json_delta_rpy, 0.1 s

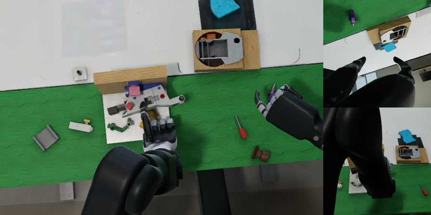R 453 -240 179, 70 7 -72, 17 95 26, 54, tips 6 88 175, 8 159 188, -6 94 121, -25 98 124, -43 98 120. L 455 58 101, 96 26 -6, -6 -1 -100, 39, tips 4 111 164, 5 173 168, 14 113 108, 34 116 106, 51 119 104. Camera 306 23 1218, 13 -1 -99, -5 -100 0

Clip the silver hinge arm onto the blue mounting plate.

{"right": {"grip": 0.66, "index": {"index_x": 0.0, "index_y": 0.9, "index_z": -0.1}}, "left": {"position": {"x": -0.3, "y": -3.4, "z": -0.1}, "rotation": {"roll": -0.4, "pitch": -0.1, "yaw": -0.5}, "grip": 0.00}}
